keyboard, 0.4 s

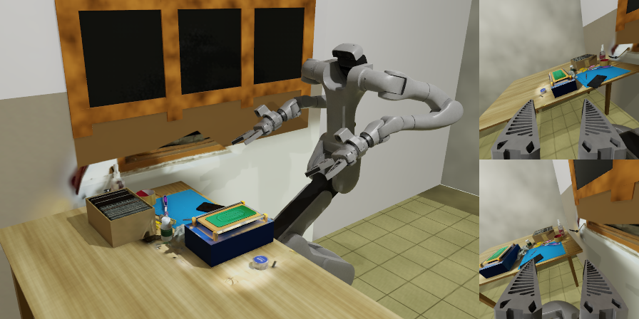R 1 624 1937, -77 36 -53, -45 28 85, 119. L 291 619 1521, -79 37 -50, -42 27 87, 119. Base. Camera 808, 0 34 94, 100 0 0

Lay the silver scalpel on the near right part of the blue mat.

R> x1 B 19 7 1.2
